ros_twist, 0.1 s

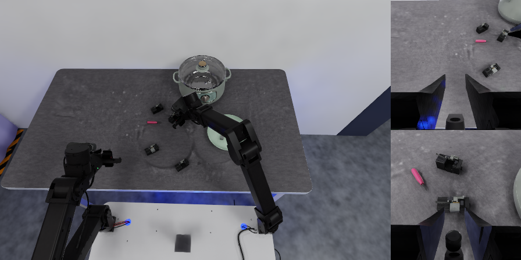R 489 54 48, 42 56 -71, 80 -60 1, 31. L 226 302 187, 77 0 -64, 0 -100 0, 32. Camera -122 -44 926, 52 1 -86, 1 -100 -1

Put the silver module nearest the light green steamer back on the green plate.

right_twist: {linear: {x: 0.000, y: 0.000, z: 0.000}, angular: {x: 0.00, y: 0.00, z: 0.00}}
right_gripper: {position: 0.032}
left_twist: {linear: {x: 0.000, y: 0.000, z: 0.000}, angular: {x: 0.00, y: 0.00, z: 0.00}}
left_gripper: {position: 0.032}
